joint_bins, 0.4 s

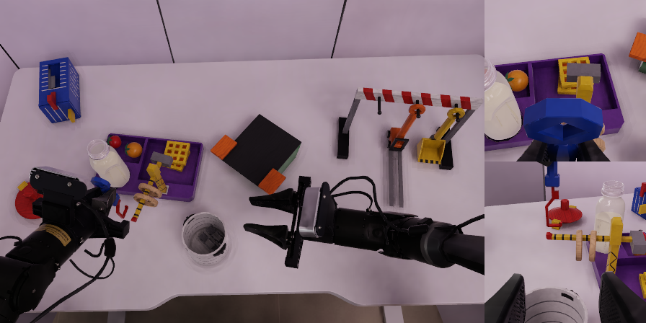R joints 29 93 -27 -55 -61 21, 215 2 206, 22 96 -17, 97 -22 -2, 37. L joints -14 45 -28 1 24 0, 248 244 223, 75 -21 -63, -28 -96 -2, 14. Camera -6 7 850, 44 2 -90, -1 -100 -3

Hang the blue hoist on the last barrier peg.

133 129 111 108 143 124 97 120 121 126 99 130 191 0
